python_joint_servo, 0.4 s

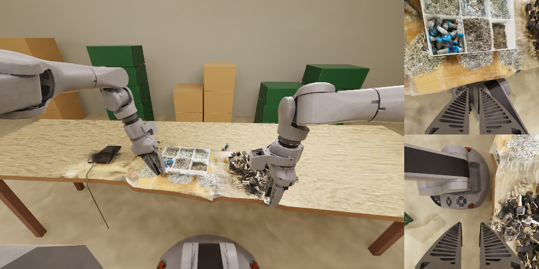R joints 8 -63 -102 -134 24 -74 59, 148 -212 100, 0 0 -100, 100 -8 0, 40. L joints -12 37 111 -55 -106 79 -18, 282 207 104, -9 -33 -94, -24 -91 34, 19. Base. Camera -236 24 590, 86 1 -51, 1 -100 0
right.servo_j([0.146, -1.091, -1.787, -2.331, 0.411, -1.288, 1.036])
right.gripper.move(0.040)
left.servo_j([-0.213, 0.650, 1.937, -0.955, -1.852, 1.386, -0.316])
left.gripper.move(0.019)
base.move(0.000, 0.000, 0.000)

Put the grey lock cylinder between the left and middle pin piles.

base.move(0.020, -0.002, 0.000)
